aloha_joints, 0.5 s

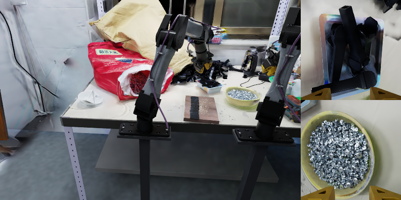R joints -31 106 92 -78 -29 -36, 328 -339 163, 23 42 -88, 13 -91 -40, 24. L joints -32 122 106 -47 2 -63, 435 -54 131, 36 -27 -89, 42 -81 42, 29. Camera -678 155 521, 88 7 -47, 8 -100 0
[-0.567, 2.122, 1.848, -0.822, 0.035, -1.096, 0.31, -0.548, 1.843, 1.598, -1.355, -0.499, -0.636, 0.26]

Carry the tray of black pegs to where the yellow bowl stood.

[-0.550, 2.156, 1.652, -0.592, 0.044, -1.078, 0.32, -0.548, 1.843, 1.598, -1.355, -0.499, -0.636, 0.27]
